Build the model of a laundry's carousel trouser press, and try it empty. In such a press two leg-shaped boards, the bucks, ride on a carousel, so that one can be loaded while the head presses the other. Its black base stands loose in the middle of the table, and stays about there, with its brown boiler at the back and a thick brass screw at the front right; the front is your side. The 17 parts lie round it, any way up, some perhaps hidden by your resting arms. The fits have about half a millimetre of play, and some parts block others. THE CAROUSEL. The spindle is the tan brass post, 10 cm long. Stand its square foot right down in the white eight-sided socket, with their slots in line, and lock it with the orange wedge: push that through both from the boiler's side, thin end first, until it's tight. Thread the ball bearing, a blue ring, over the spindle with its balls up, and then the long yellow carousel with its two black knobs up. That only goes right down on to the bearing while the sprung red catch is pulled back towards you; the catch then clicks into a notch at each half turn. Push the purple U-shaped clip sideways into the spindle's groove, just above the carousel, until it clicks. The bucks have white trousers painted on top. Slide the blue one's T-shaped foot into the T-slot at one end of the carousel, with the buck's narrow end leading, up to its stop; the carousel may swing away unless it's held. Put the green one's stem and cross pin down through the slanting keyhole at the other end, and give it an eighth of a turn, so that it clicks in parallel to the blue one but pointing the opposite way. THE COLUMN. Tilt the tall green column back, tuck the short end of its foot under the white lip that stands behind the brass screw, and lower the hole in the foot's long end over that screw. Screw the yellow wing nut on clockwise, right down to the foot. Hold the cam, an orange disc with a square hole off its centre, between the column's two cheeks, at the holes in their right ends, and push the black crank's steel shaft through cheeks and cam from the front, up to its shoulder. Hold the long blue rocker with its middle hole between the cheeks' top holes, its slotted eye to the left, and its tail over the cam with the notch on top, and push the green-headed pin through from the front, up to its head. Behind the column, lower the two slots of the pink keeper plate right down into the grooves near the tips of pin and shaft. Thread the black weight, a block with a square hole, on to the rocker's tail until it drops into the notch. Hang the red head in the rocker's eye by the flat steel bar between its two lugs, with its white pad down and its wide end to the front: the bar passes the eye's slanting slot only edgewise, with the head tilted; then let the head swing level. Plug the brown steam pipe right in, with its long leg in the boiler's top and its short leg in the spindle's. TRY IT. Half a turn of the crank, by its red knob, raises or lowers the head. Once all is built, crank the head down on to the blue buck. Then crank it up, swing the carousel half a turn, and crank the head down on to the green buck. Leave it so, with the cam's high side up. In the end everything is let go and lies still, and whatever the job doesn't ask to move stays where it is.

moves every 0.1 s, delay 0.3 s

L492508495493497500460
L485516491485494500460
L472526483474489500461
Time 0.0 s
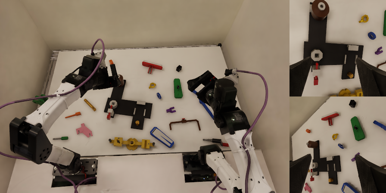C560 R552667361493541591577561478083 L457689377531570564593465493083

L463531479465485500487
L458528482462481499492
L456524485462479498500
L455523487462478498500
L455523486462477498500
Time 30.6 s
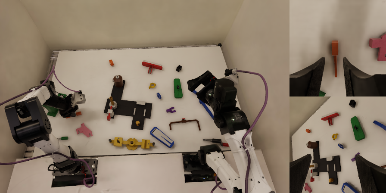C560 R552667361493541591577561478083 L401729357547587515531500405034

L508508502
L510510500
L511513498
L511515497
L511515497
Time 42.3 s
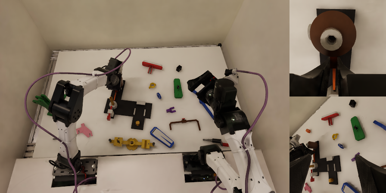C560 R552667361493541591577561478083 L455728396505588547599501488012

L499504497
hold
hold
L499498502
hold
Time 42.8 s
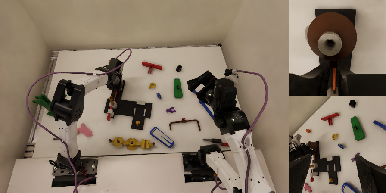C560 R552667361493541591577561478083 L455730395504589545599502488012

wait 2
L501499499
L502500497501501500490
L502500496
L501500495
L501500494
L500500494
L500500494
L500500495
L500499496
L500499496
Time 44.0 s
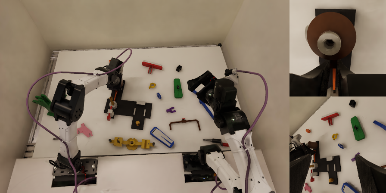C560 R552667361493541591577561478083 L455731395504589545599502488012

L500498497
L501496498
L501496500
L501496501
L501497501
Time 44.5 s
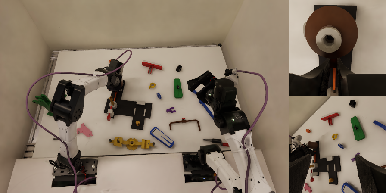C560 R552667361493541591577561478083 L455731393504589545599502487012

hold
hold
hold
hold
hold
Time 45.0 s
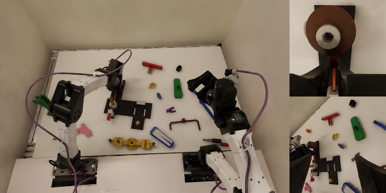C560 R552667361493541591577561478083 L455730394504589546599502487012

hold
L500500498
L499500497
L499500496
L499501494
L499501493499500501490
L499502493
L498503492497500501490
L497505490496500501490
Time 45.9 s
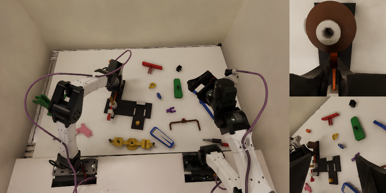C560 R552667361493541591577561478083 L455730392504589546599502487012

L497505491496500501490
L498504492497500501490
L498503493497500501490
L498503494497500501490
L498502494
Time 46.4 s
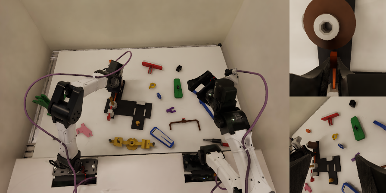C560 R552667361493541591577561478083 L455730392504589546599502487012

L498502495
L498502495
L498502496
L498501497
L499501498
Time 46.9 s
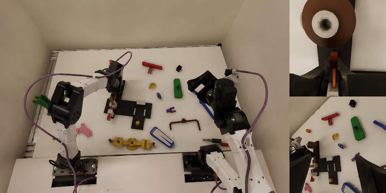C560 R552667361493541591577561478083 L455731391504589545599503486012

hold
hold
hold
hold
hold
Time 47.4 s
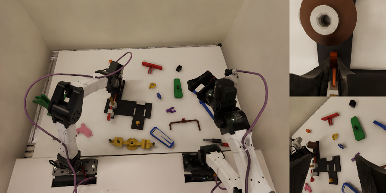C560 R552667361493541591577561478083 L455731390503590543599503486012

L499498498502499499490
L498496496503498498490
L498497494502499498490
L499498495
L501500498501500499490
L501499498502501500490
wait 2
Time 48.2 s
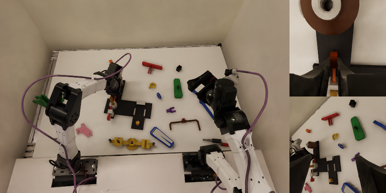C560 R552667361493541591577561478083 L454731387504590543599502487012

hold
L500499502
L500499502
L500499502
L500499502
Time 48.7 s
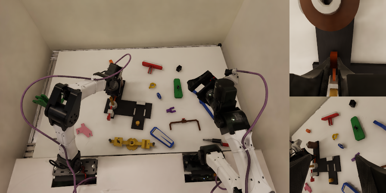C560 R552667361493541591577561478083 L454731386504590544599502487012

L500499502
L500499502
L500499502
L500499502
hold
L500499502
L500499502
L500499502
L500499502
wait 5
L500500501501500500514
L499500501500500500509
L499500501497500500508
L500502498492499500500
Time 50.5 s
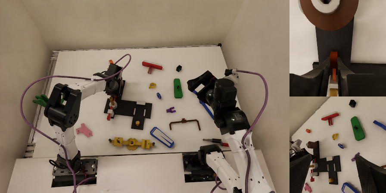C560 R552667361493541591577561478083 L454730386504589544599502487012

L502503497485499500500
L502505498479499500500
L500513494473499501500
L495520485468499501500
L493520479467499502500
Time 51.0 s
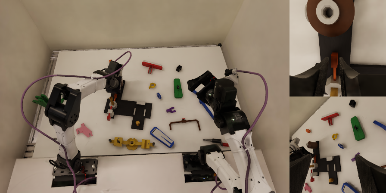C560 R552667361493541591577561478083 L455726391503589545599503486021

L493518476469499501500
L494514475474499500500
L495513475477499500500
L495512476482498500500
L497511480485498499500
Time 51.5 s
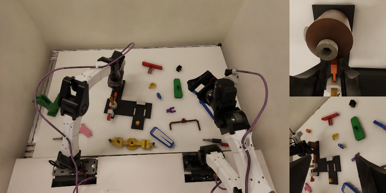C560 R552667361493541591577561478083 L455728394501597524599502486021

L497511482487498499479
L498511484488498498479
L498510487490498498488
L497511487492498500500
L497510489493499501500
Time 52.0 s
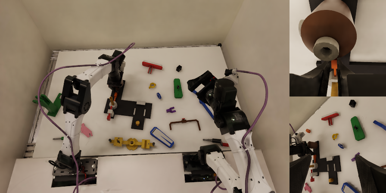C560 R552667361493541591577561478083 L455728391501599516599501486000

L497510490494499502500
L497509490495499502500
L497509490495499502500
L497509490495499502500
L497509490495499502500
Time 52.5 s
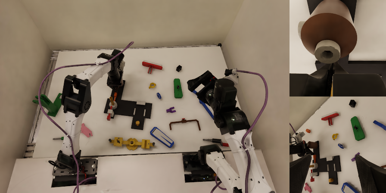C560 R552667361493541591577561478083 L455728391503599514599499487000

L497509490495499502500
L497509490495499502500
L498509490495499502500
L498509490495500502500
L499505492495501501500
L500500495495502500500
L500500492495502500500
L501500488496502500500
L500501485498502500500
L500501483
L499501480498502501500
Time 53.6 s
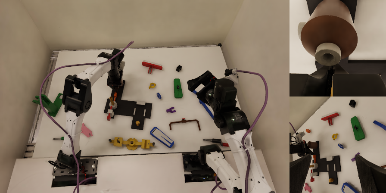C560 R552667361493541591577561478083 L455728391503599511599498487000

L499501479497502501500
L498501476496502502500
L497501473495502502500
L496501471494502503500
L495501468493502503500
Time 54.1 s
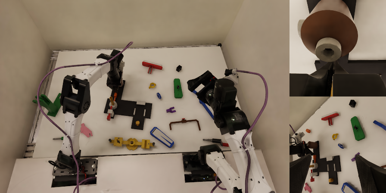C560 R552667361493541591577561478083 L455728391505599515599497487000

L495502465491502504500
L494502462490502504500
L494503462489502504500
L496503467490502504500
L497504469491502504500
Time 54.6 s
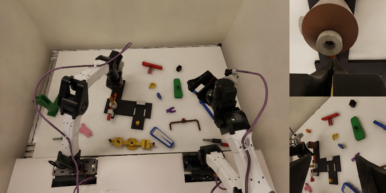C560 R552667361493541591577561478083 L454728388506599516599496487000

L498503472492502504500
L498503474492502504500
L498503475492501503500
L499503477493501503500
L499504478493501503500
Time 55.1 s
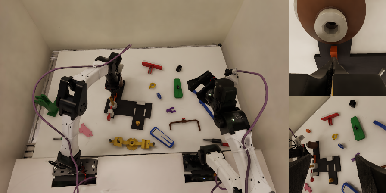C560 R552667361493541591577561478083 L454728385505599513599497487000

L499504479494501503500
L500503480494501503500
L501503485497501502500
L501502487497501502500
L503499496
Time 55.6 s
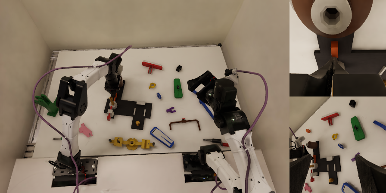C560 R552667361493541591577561478083 L453728383504600509599497487000

L504496502
L504496503503501499500
L504496503503500499500
L504496503
L503496502
